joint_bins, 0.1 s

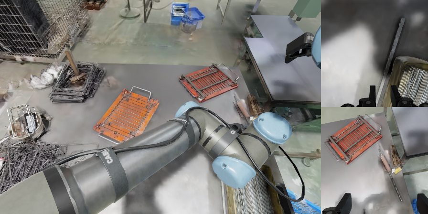R joints -88 -83 -86 -75 85 11, 544 -421 485, 47 -9 -88, -19 -98 0, 88. L joints -137 -118 -84 -69 90 -60, 361 -292 136, 3 1 -100, 23 -97 0, 24. Camera 159 -50 768, 60 4 -80, 6 -100 0

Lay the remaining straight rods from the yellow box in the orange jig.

128 128 128 128 128 128 255 119 122 139 123 129 131 71
